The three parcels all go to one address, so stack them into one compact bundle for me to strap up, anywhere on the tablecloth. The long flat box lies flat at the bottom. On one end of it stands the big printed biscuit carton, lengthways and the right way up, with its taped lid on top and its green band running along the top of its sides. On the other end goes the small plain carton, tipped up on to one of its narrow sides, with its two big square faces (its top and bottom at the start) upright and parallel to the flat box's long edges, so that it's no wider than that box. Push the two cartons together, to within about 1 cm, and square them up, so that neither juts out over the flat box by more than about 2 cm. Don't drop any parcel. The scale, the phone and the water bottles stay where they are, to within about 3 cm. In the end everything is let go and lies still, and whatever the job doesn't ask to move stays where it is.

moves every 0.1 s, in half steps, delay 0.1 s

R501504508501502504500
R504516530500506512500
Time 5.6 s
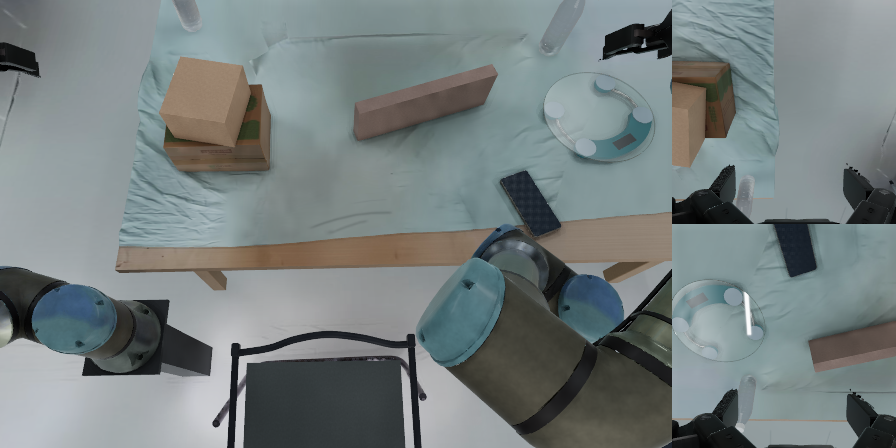C567 R621648383497588548400499496087 L365649376497588548400498496087

R507534560499512525500
R507554590497518539500
R505574613495526550500
R500594628491530559500
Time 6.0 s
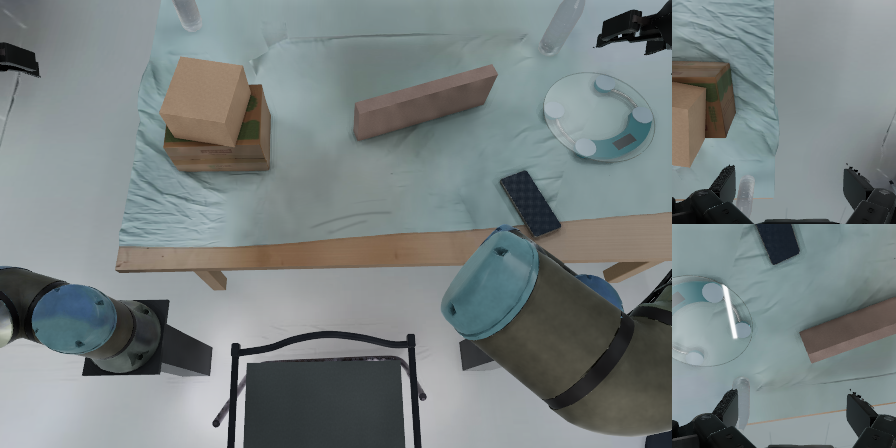C567 R623657397484586548403477507087 L365649376497588548400498496087

R493614634486534566500
R485630635481536571500
R473640629477538572500
R465648617473536570500
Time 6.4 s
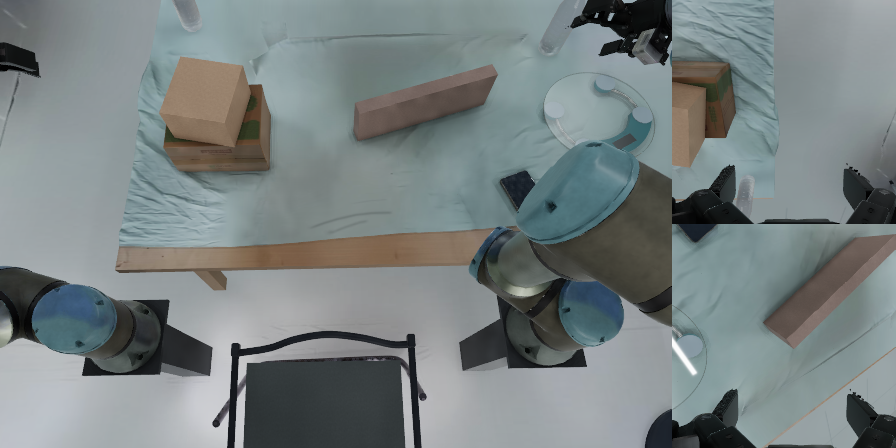C567 R621679421458579546425442532087 L365649376497588548400498496087

R456648600470534567500
R452644582467532563500
R451630564468528555500
R456612547472522546500
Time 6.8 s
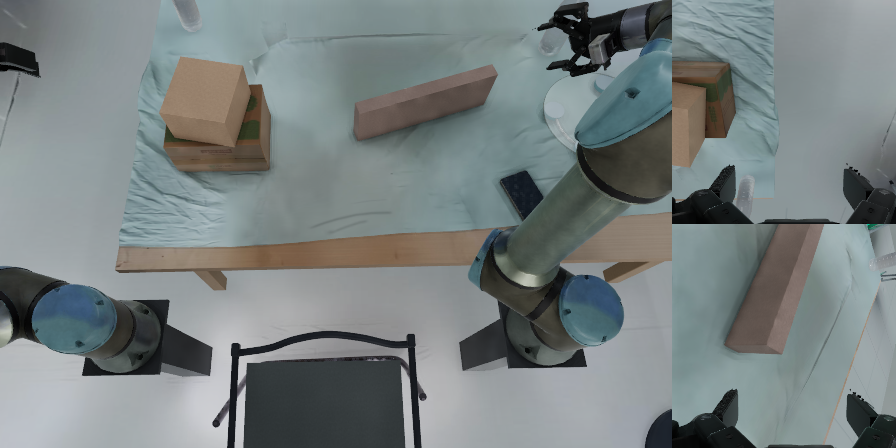C567 R613705438438566542462428557087 L365649376497588548400498496087

R465584531478516535500
R477554517486510521500
R489524506494504509500
R494508501
